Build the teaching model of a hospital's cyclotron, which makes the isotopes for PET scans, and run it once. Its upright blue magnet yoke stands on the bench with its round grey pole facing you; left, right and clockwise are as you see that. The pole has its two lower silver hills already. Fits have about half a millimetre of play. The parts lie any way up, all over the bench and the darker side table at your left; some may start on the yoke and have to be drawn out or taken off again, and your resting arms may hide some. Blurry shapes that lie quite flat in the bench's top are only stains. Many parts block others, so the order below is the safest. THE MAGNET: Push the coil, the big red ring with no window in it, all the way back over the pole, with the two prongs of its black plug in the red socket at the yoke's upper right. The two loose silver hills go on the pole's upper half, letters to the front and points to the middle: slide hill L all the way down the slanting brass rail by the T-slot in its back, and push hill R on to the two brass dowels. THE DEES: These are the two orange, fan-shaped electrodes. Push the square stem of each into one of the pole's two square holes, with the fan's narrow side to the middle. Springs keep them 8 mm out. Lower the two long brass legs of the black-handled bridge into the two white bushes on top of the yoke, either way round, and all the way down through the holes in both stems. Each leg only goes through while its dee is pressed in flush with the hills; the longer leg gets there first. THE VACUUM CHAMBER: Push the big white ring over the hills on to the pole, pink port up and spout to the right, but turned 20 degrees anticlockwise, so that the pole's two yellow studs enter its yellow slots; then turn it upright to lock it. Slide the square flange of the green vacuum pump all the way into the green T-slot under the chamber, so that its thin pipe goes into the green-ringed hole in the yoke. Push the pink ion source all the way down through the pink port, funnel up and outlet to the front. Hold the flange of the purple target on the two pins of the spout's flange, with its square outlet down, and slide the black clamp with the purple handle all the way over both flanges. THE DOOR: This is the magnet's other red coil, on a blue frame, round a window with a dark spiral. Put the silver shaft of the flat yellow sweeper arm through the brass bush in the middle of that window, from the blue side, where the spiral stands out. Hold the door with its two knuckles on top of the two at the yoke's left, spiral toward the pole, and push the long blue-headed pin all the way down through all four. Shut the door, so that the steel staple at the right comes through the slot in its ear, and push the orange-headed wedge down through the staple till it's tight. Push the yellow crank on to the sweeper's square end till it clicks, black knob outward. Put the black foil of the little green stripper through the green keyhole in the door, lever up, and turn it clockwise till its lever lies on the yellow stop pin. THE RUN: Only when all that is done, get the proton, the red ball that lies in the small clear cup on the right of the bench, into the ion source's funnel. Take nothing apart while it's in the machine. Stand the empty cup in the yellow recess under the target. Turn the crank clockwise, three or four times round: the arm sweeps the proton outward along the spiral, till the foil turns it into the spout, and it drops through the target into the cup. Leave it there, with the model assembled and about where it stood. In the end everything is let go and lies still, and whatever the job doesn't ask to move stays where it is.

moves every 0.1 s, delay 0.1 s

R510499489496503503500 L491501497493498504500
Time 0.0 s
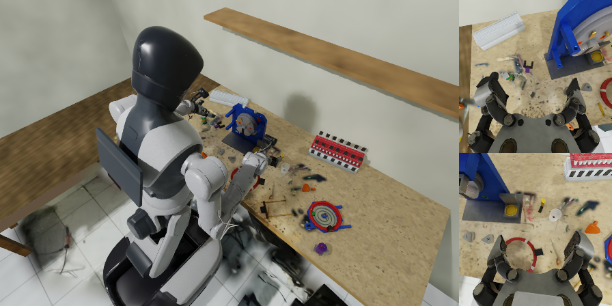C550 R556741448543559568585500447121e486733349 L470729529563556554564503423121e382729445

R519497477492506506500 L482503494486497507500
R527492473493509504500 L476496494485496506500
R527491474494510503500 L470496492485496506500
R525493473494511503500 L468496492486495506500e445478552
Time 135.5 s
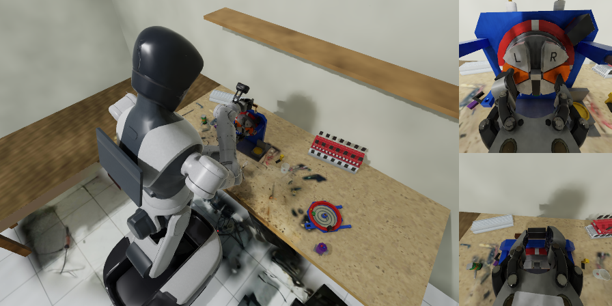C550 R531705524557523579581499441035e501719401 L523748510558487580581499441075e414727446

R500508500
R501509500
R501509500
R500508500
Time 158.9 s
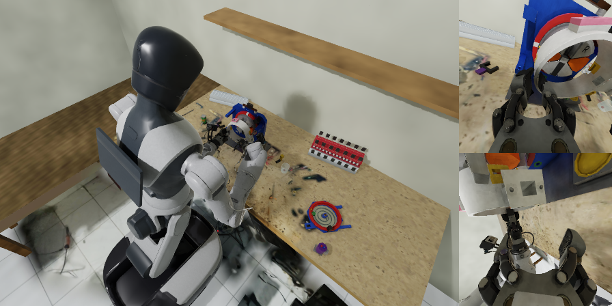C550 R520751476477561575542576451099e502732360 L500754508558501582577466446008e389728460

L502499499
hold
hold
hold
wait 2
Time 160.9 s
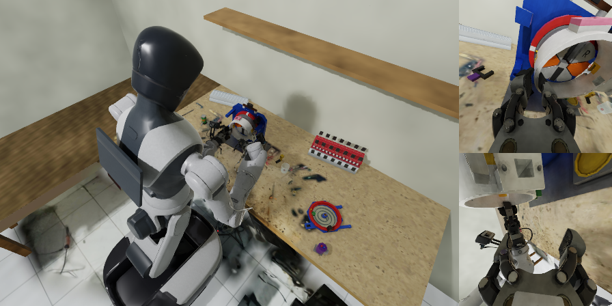C550 R520751476477561575542576451100e502732360 L503753511560500580575466444008e391727462

hold
hold
hold
hold
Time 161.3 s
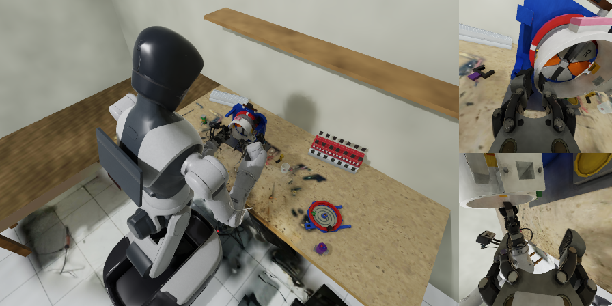C550 R520751476477561575542576451099e502732360 L503754511560500580575466444008e391727462

hold
hold
L502500501
L503500503
L503498503
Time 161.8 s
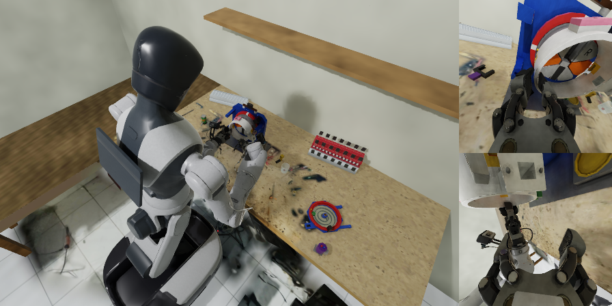C550 R520751476477561575542576451100e502732360 L503754512560501580576466444008e391727462

L503498504
L503498504
L503497504
L503496503
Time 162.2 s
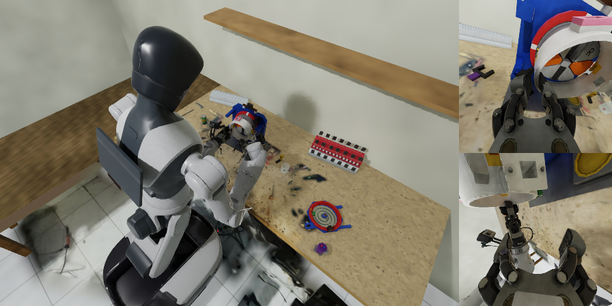C550 R520751476477561575542576451100e502732360 L504755512560501580576466444008e392727462

L503496503
L502496503
L502496503
L502496502
L502496502
L501497502
hold
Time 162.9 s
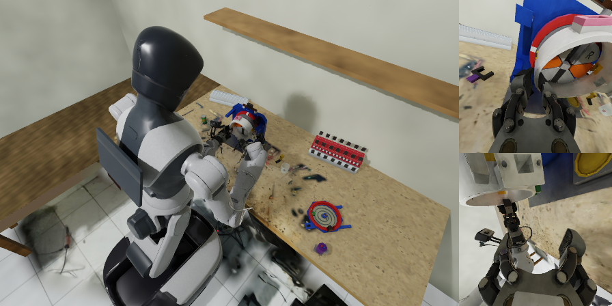C550 R520751476477561575542576451100e502732360 L504754513559500580576466444008e393727463

hold
L502501502
L503501504499500501493
L504500506498500501493
L504500506498500501493
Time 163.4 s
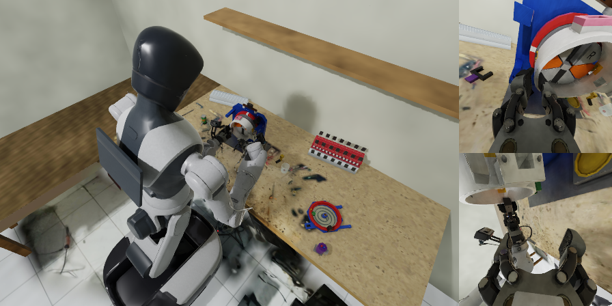C550 R520751476477561575542576451100e502732360 L505754514560502580576465444008e393727463

L503500505
L501500503
hold
hold
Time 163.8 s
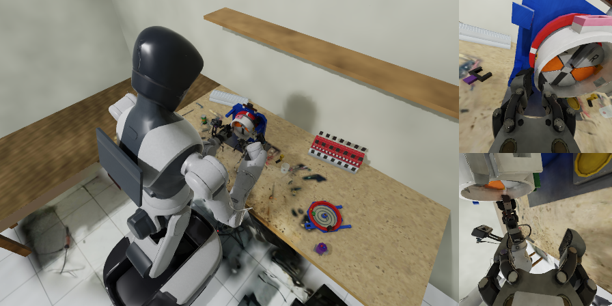C550 R520751476477561575542576451100e502732360 L506754515560503580576465445008e394727464

hold
L500501501499499502493
L501501502498499503493
L502499502
L501500502
L501501502
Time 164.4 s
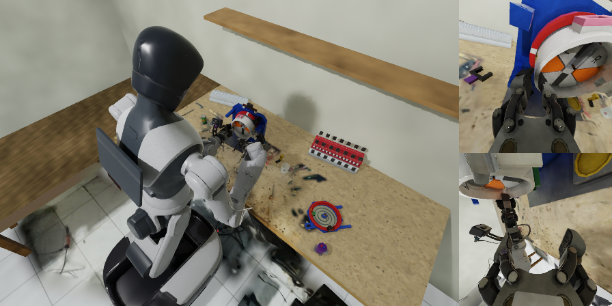C550 R520751476477561575542576451100e502732360 L507754516559505581577466446008e394726465

L502501503
L502501503
L502501502
Le500502495
